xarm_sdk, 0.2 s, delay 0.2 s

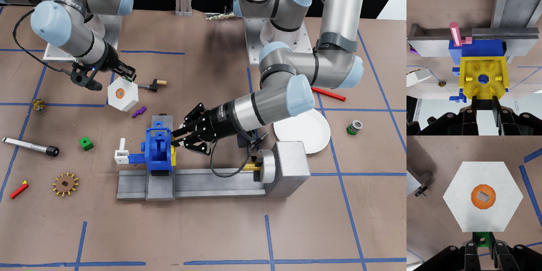R 280 -158 113, -31 34 -89, -54 -83 -13, 19. L 528 -8 172, 3 -82 -57, 100 3 1, 23. Camera 869 17 792, -49 6 -87, 2 100 5
right.set_servo_cartesian([280.4, -158.4, 112.8, -171.7, 26.5, -29.5])
right.set_gripper_position(185)
left.set_servo_cartesian([528.3, -8.1, 171.7, 179.2, 55.2, 91.1])
left.set_gripper_position(228)

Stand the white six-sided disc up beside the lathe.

right.set_servo_cartesian([284.5, -127.0, 124.0, -170.0, 38.4, -32.7])
right.set_gripper_position(0)
left.set_servo_cartesian([528.1, -8.0, 171.8, 179.3, 55.2, 91.2])
left.set_gripper_position(5)
